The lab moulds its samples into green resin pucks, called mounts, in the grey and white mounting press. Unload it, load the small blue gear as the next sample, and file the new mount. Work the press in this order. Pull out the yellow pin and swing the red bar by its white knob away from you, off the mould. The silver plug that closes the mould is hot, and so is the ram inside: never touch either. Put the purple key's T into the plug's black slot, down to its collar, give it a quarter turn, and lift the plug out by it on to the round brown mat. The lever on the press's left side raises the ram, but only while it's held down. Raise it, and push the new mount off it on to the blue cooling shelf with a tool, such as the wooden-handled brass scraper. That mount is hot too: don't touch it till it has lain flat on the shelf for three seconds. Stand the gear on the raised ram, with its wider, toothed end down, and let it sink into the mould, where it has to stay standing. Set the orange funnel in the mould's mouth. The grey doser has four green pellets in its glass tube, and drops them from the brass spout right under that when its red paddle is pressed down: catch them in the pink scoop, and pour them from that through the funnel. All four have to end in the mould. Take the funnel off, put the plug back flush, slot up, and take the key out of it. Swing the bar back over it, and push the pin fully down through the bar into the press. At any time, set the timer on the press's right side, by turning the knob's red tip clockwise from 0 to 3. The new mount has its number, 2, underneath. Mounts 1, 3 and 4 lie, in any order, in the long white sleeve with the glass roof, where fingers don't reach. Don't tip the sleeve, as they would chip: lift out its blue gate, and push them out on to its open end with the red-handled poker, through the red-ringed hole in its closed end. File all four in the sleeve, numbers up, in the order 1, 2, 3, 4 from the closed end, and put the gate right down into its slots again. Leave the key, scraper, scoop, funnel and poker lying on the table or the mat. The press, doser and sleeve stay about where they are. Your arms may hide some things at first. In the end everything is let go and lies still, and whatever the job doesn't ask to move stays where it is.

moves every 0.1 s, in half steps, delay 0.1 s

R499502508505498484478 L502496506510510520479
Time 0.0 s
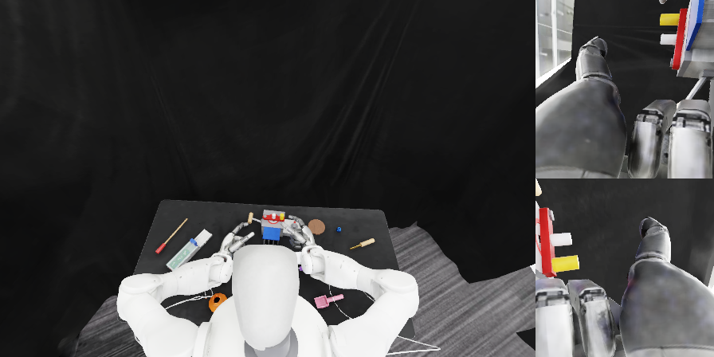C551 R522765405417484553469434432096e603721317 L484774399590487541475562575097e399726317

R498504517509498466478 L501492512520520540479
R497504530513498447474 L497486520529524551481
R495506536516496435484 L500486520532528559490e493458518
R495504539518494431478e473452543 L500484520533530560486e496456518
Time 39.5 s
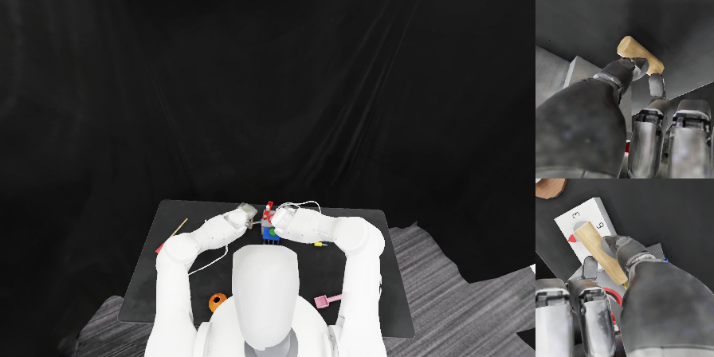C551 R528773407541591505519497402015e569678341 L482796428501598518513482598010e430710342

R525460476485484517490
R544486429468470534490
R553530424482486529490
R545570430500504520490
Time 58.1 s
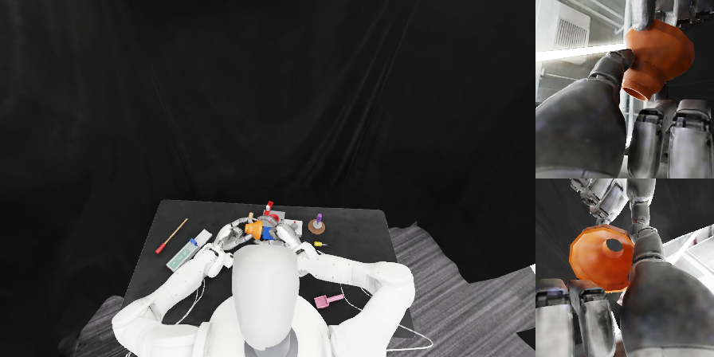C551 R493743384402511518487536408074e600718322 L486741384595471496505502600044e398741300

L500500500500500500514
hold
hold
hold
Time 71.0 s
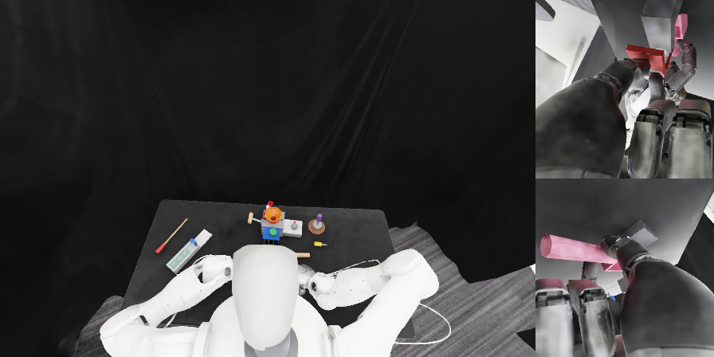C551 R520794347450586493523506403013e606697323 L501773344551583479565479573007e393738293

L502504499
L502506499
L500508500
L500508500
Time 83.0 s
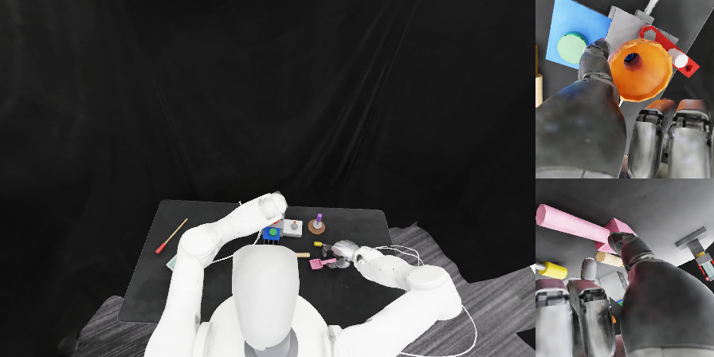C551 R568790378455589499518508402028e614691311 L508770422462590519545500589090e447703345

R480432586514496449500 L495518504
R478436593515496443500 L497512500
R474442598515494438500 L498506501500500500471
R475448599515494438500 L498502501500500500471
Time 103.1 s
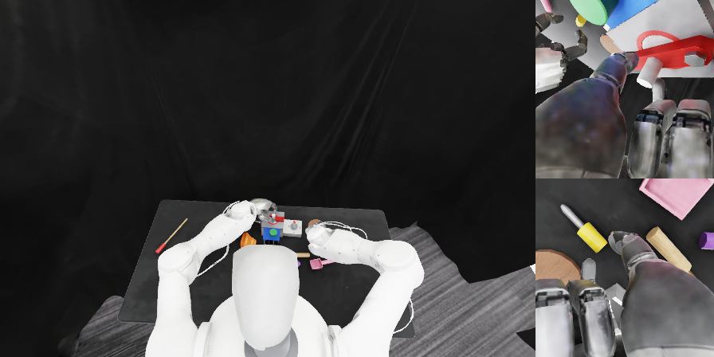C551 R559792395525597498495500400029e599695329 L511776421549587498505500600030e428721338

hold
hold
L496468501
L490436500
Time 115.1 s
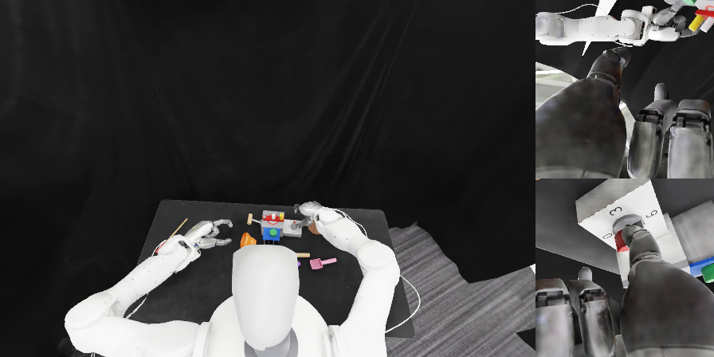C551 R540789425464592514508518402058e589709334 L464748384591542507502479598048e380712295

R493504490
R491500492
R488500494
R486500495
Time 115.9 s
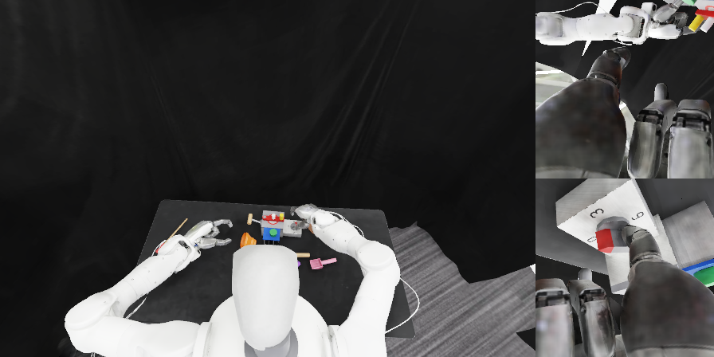C551 R536790423464592514508518402058e589709334 L464748384591542507502479598048e380712295

R485500504
R488500507
R488500507
R496490501
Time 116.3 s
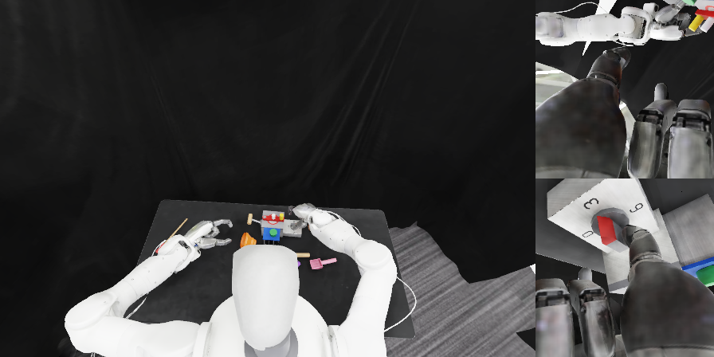C551 R533790424464592514508518402058e587709335 L464748384591542507502479598048e380712295

R505484494
R508466497
R503452500
R501468502
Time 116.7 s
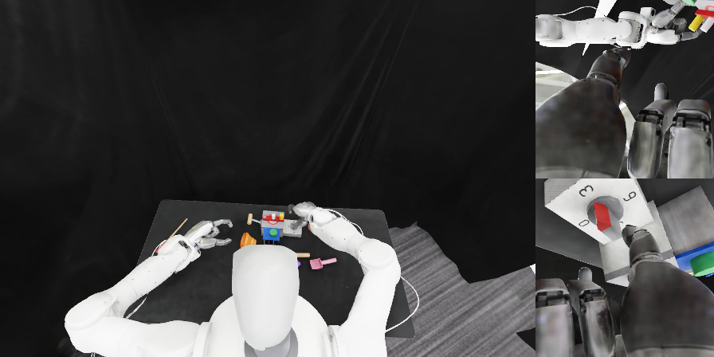C551 R533785423464592514508518402058e589707334 L464748384591542507502479598048e380712295

R502492499
hold
hold
hold
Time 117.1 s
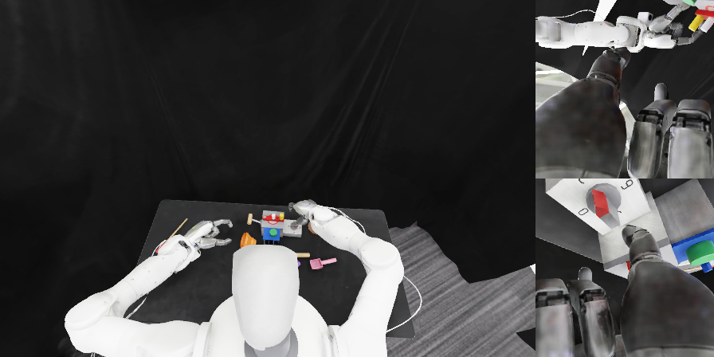C551 R533782423464592514508518402058e591704333 L464748384591542507502479598048e380712295

R515474471491492492500
R529448443483482481500
R512446433485478471494
R485454424488474464494
R459468436495476464495
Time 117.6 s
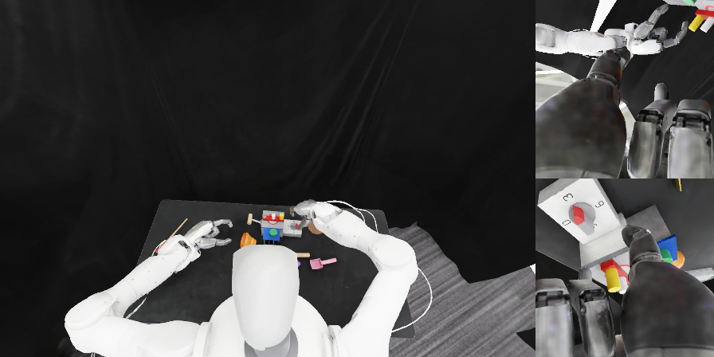C551 R534772409483599498526503404054e595693332 L464748384591542507502479598048e380712295

R444480452503480465500
R424490463509482468500
R414496473511484469500
R415506482510490477500
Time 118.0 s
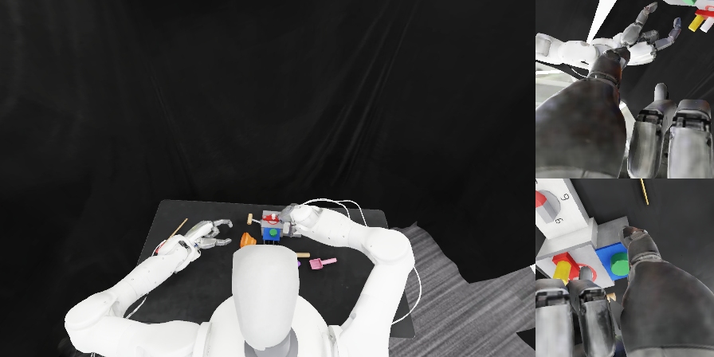C551 R522770401506600502537500407052e589686334 L464748384591542507502479598048e380712295

R420514491511494484500
R455510494504496492500
R488502497
hold
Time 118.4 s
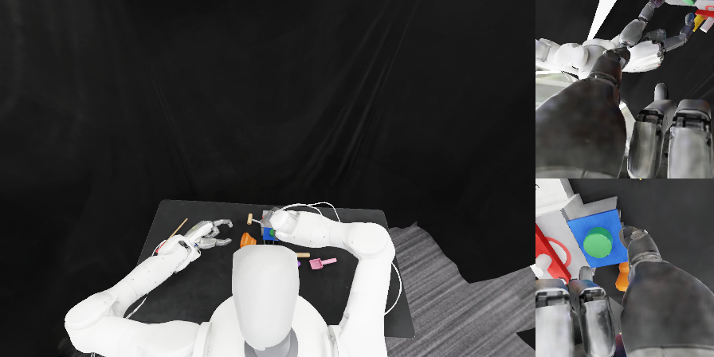C551 R510771399515599507542500409052e578686340 L464748384591542507502479598048e380712295

hold
hold
R496520508
R494538515502500499500
R494536509
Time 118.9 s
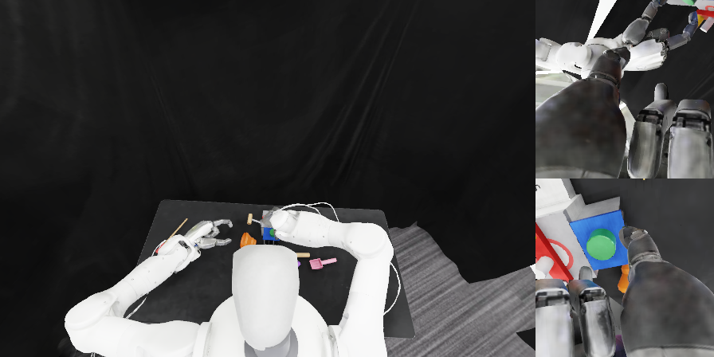C551 R510774401515599507541500409052e578688340 L464748384591542507502479598048e380712295

R498528504
R498520501
R497512500
R499504498500498500470
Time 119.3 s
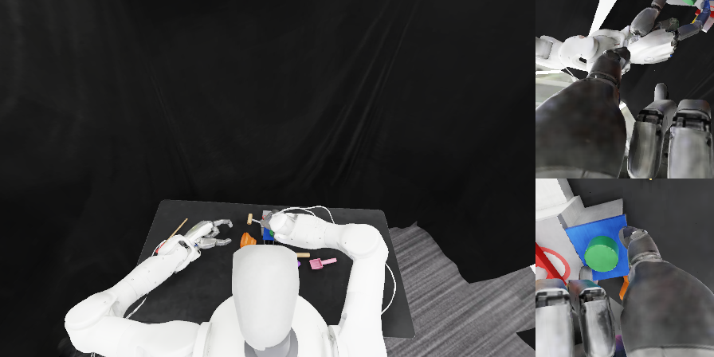C551 R509779402516598508541500409052e575691341 L464748384591542507502479598048e380712295

R500500500500498500470
R498500501500500500489
R498500501501500502492
R499500498500500500492
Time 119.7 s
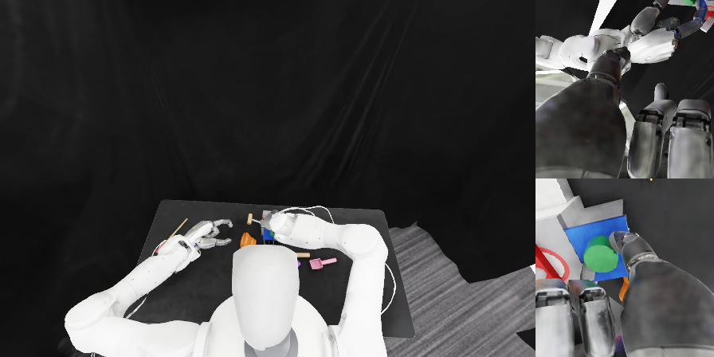C551 R509780402516598508542501409032e575691341 L464748384591542507502479598049e380712295

R500500500500500500492
hold
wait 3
R500468500 L520492500478508481500
R500436500 L537486499456516463500
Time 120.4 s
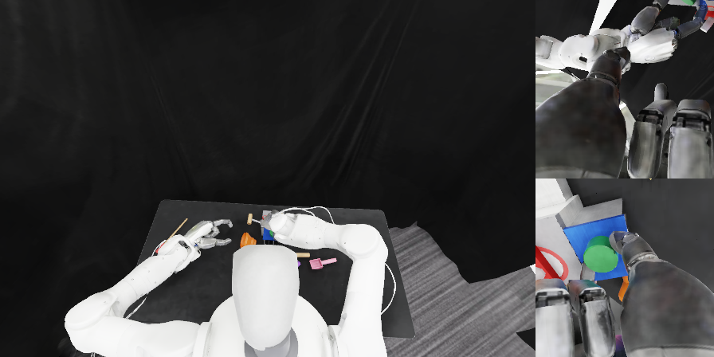C551 R509778401515598508542501409032e576690341 L465748384592539505502483598049e381713296

R487430490504502522490 L544482499450518458500
R475438477506502544490 L544482502448518459500
R469442469508502560490 L544482502451518459500
R462442464508502570490 L543482500451518459500
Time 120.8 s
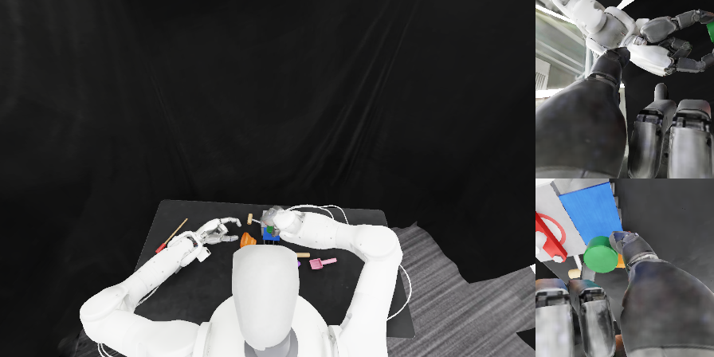C551 R503763397486598512539516409032e587689335 L475744384598502481518521596049e385719302

R465446464508502570490 L524492499473510478500
R462446464508502570490 L507498500494502495500
R461446462508502570490 Le502514493
R462446464508504570490 Le504516492
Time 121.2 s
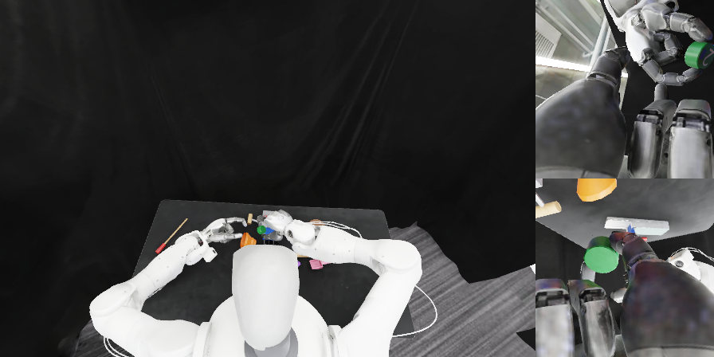C551 R494750389438577518523539411032e599698328 L478742384597490478524531592049e388722304

R462446464508502570490
R461446462508502570490
R477470477505502539490
R494494492500500507490
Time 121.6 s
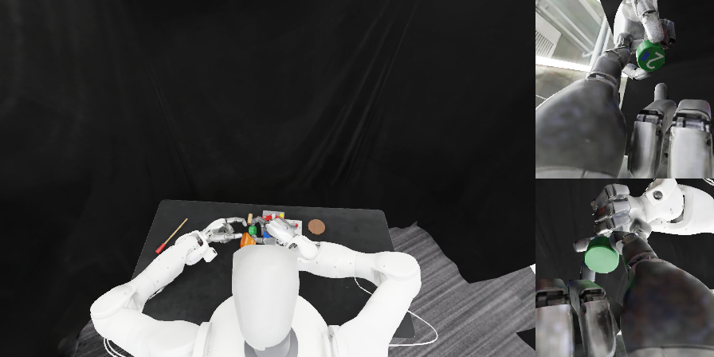C551 R487741382412543522502549413032e601707325 L478742384597490477525531592049e388724304

hold
hold
hold
hold
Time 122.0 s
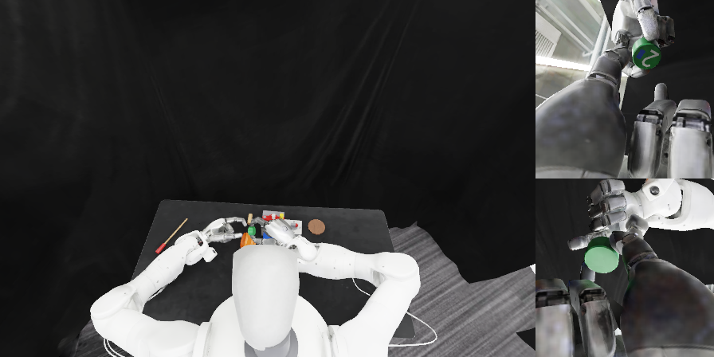C551 R487740382412543522502549413032e601708325 L478743384597490478524531592049e388724304

L519500495478508501500
L537498492456514501500
L541492491470510500500
L538492491493504500500
L520496497500500500470
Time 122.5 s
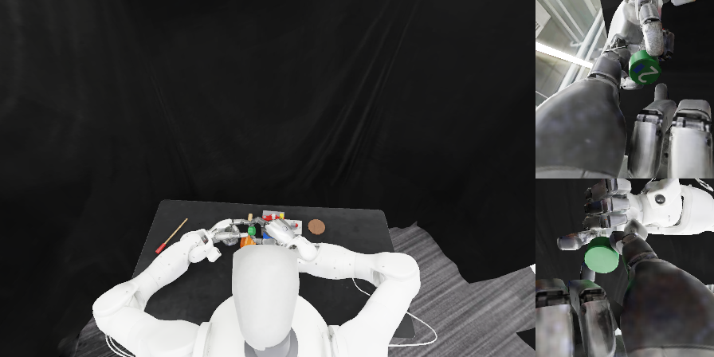C551 R487740382413543522502549413032e601708325 L486742382595486473530548582049e389724306

L504500499500498500470
L498500501500498500489
L498500501500500500492
L498500501500500500492
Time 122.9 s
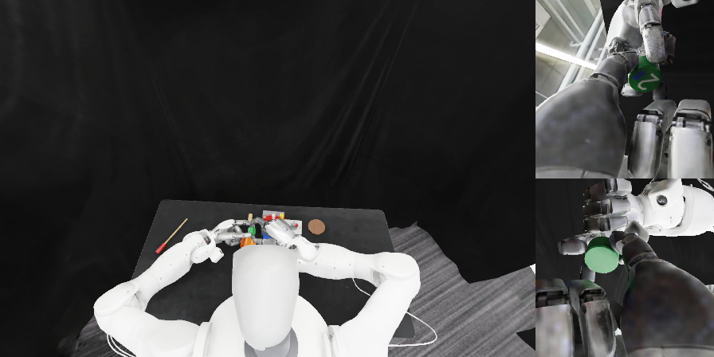C551 R487740382413543522502549413032e601708325 L487742382595486474530548582031e390724306

L498500501500500500492
hold
R500500500501500502522
R498500501501500502522
R498500501500500500514
hold
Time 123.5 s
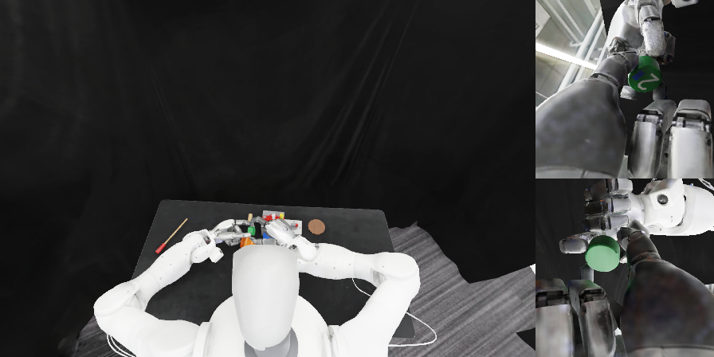C551 R487740382412543522502549413047e601708325 L486742382595486474530548582031e390724306

hold
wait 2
R519492495
R537482489
R546478490 L474532525506500531490
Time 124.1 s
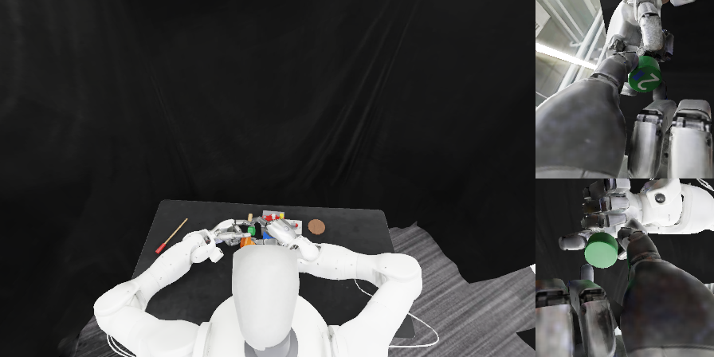C551 R490739381412543522502549413047e603707323 L486742382595486474530548582031e390723306

R544480492 L448562547512500562490
R525488496 L437568556513500570490
R507496500 L438568555511500570490
Re502512493 L440568556511500570490
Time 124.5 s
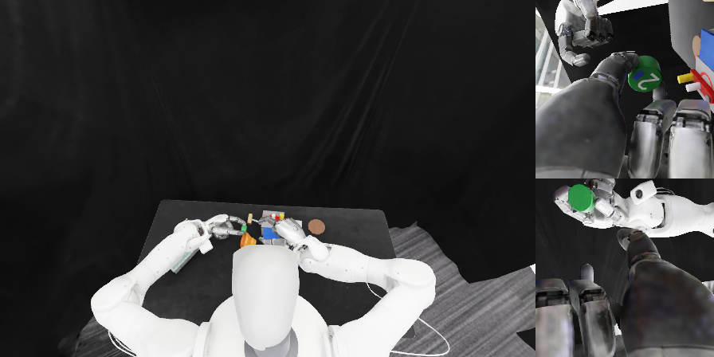C551 R496736380412543522502549413047e609705318 L476755391592529474508550586031e389719310

Re502512493 L440568556513500570490
L441568555513500570490
L441568555512500569490
L443568554512502569490
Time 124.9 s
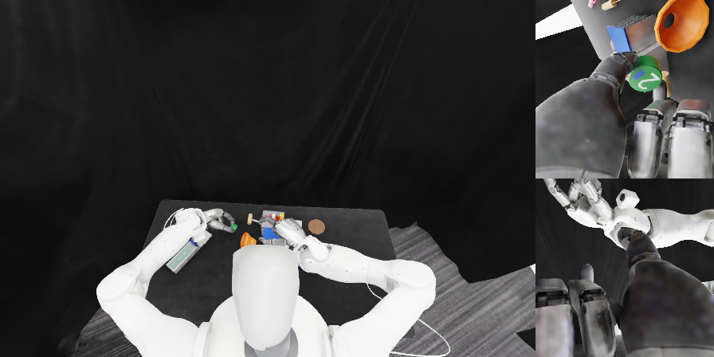C551 R496736380412543522502549413048e609706318 L460772405559579480481538591031e394715318

L443570554513502570490
L444570555513502570490
L444568555511500570490e558494554
L446566551511500567490e567498552
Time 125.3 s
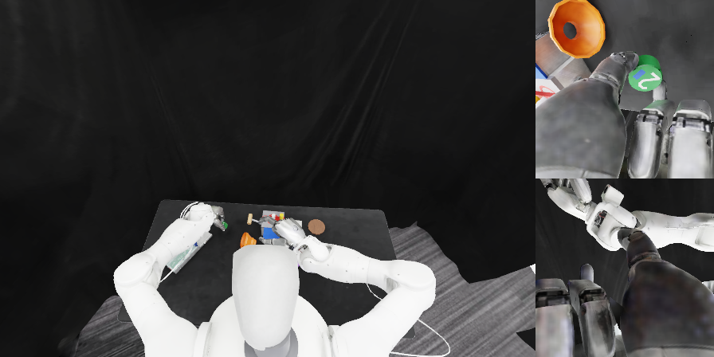C551 R496736380412543522502549413048e609706317 L446788416509599487467516593031e404715328

L449562552513502566490
L476550528507502535490
L500534507503502508490
L500522500
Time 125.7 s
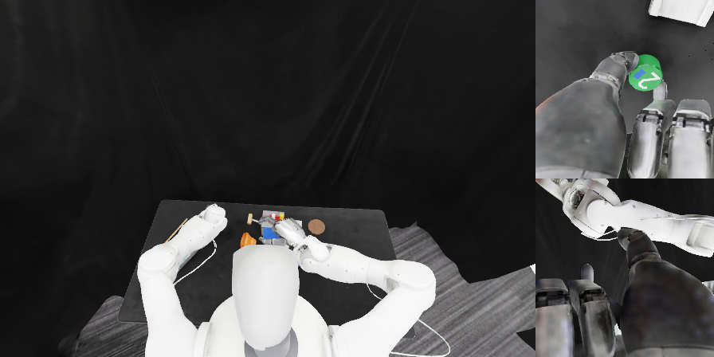C551 R496736380412543522502549413048e609706317 L440798423481598492465501594031e415716334

Re502512496 L503514500
Re501512494 L501506502500500500519
L500502500500500500519
L500500500500500500512
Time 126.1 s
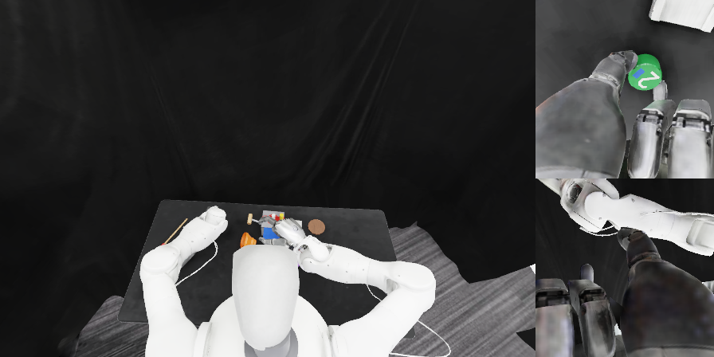C551 R497736380412543522502549413048e609707317 L440800423481598493465500594043e416718334

hold
hold
hold
hold
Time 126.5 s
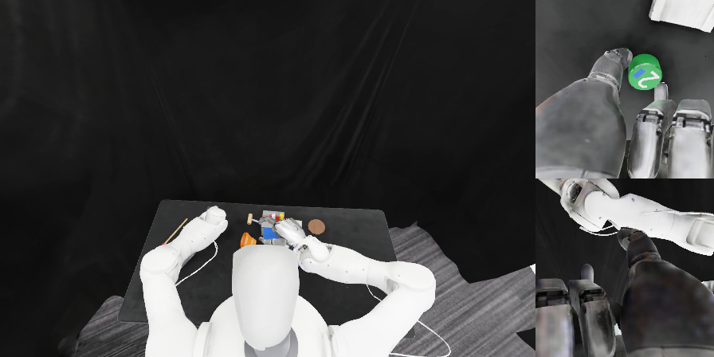C551 R496736380412543522502549413048e609707317 L440800423481598493465500594044e415717334

hold
L502470499
L502438499502504499500
L478432471508532504494
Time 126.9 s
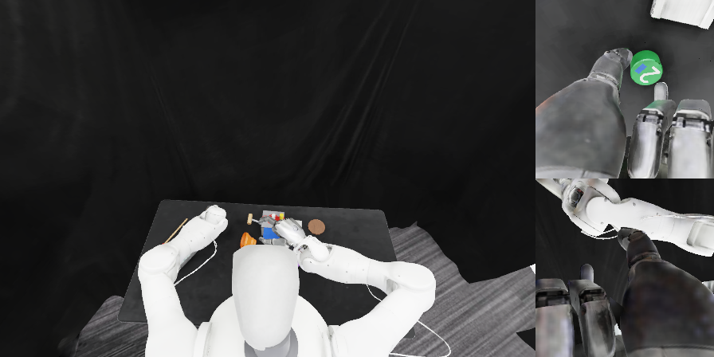C551 R496736380412543522502549413048e609707317 L440796422481598493466500594044e412715333

L456440443512558509494
L441450429513566510494
L440458428514568509500
L443472432514566509500
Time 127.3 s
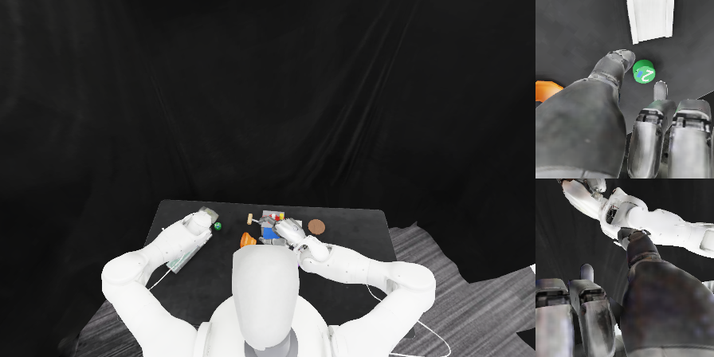C551 R496736380412543522502549413048e609708317 L431783409476596514516490598038e392704318

L447482437513562510500
L451496436512562509500
L451506436512562509500
L471506462506534505500
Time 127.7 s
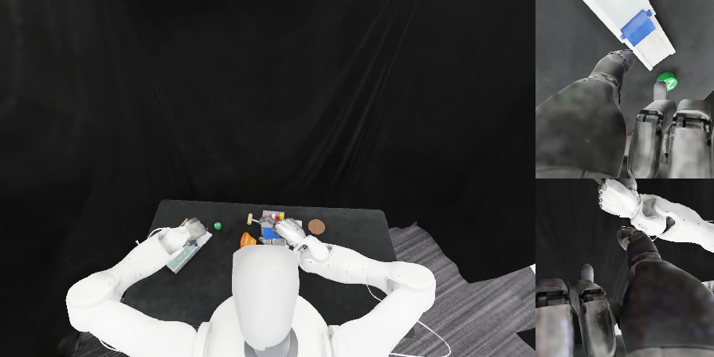C551 R496736380412543522502549413048e609708317 L421781395481592534560484578038e381699304

L492500489
hold
hold
hold
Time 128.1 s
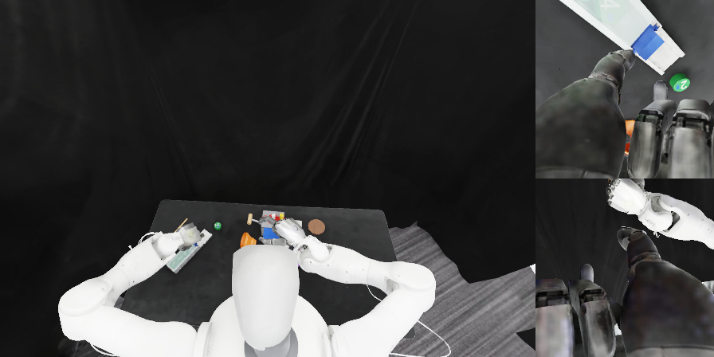C551 R496736380412543522502549413048e609708317 L420782394482592535562484576038e380699301

hold
L490522510
L482544519
L488544514
L494538509
L496526505
